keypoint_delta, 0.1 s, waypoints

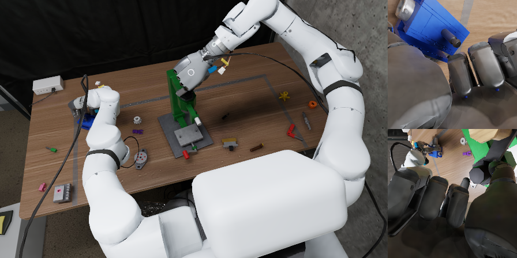R -28 637 583, -25 82 52, 90 -1 45, 38, tips -65 -138 233, -61 -187 234, -30 -144 134, -9 -147 131, 10 -154 122. L -500 954 669, -10 95 -30, -95 0 31, 95, tips -74 115 223, -77 229 222, -30 153 127, -9 155 124, 10 161 115. Camera 993, 0 84 54, 100 0 0

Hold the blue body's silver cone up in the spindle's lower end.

R500500500496500498504500502t500500500i500500500 L501499501498499501498500501
